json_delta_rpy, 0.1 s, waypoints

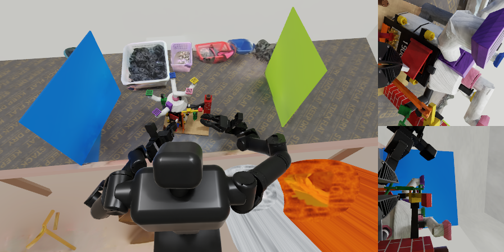R 441 -117 177, 12 94 32, 99 -13 -1, 17. L 439 43 130, 84 -43 -32, -25 -84 49, 0. Camera -167 -34 1178, 49 0 -87, -3 -100 -1

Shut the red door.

{"right": {"position": {"x": -0.1, "y": 0.1, "z": 0.3}, "rotation": {"roll": 0.0, "pitch": 0.0, "yaw": -0.4}, "grip": 0.19}, "left": {"position": {"x": 5.2, "y": -8.8, "z": -0.4}, "rotation": {"roll": 0.3, "pitch": -0.1, "yaw": 0.1}}}
